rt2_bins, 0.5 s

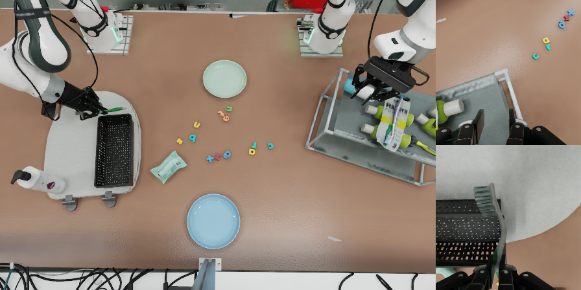R 442 -406 147, -3 46 -89, -100 -7 0, 10. L 479 464 321, 21 -19 -96, -62 -79 2, 35. Camera 882 21 1035, -33 0 -95, 0 100 1

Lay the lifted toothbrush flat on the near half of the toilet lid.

0 121 84 116 132 129 126 255 127 172 129 131 131 144 156
